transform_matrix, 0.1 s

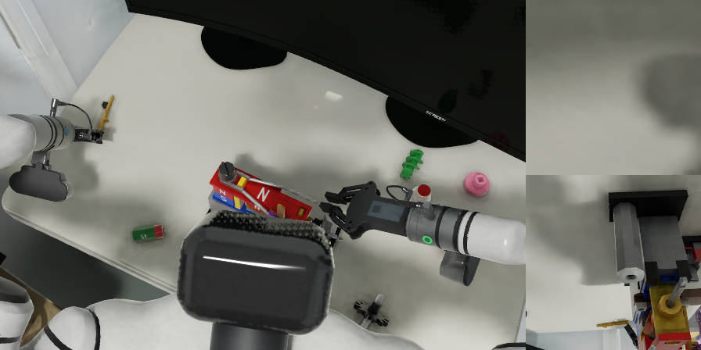R 292 -82 185, 30 81 -50, -94 35 0, 12. L 446 380 28, 49 -4 -87, 10 99 1, 13. Camera -44 -20 981, 42 5 -91, 13 -99 0
right matrix: -0.175 -0.938 0.298 0.292 -0.467 0.346 0.813 -0.082 -0.866 0.003 -0.499 0.185; gripper: 0.012
left matrix: -0.864 0.100 0.493 0.446 0.091 0.995 -0.042 0.380 -0.495 0.009 -0.869 0.028; gripper: 0.013

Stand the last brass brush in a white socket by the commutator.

right matrix: -0.175 -0.938 0.299 0.292 -0.468 0.346 0.813 -0.082 -0.866 0.003 -0.500 0.185
left matrix: -0.864 0.101 0.493 0.448 0.090 0.995 -0.045 0.378 -0.495 0.005 -0.869 0.023; gripper: 0.012
